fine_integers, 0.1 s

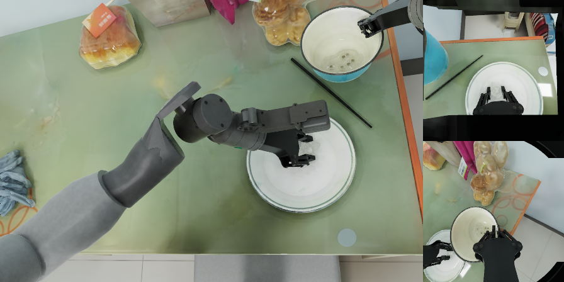R 536 -325 119, 48 44 -76, 55 -82 -13, 3. L 336 -201 32, 2 -58 -82, -100 -2 0, 32. Camera 125 -220 695, 34 29 -90, 0 -95 -31
53625,-32480,11879,-25910,-7222,-8769,282,33624,-20115,3235,18943,-18511,6037,3218

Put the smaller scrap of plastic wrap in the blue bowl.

53615,-32482,11870,-25915,-7233,-8756,0,33470,-20108,3220,18932,-18509,6045,1990
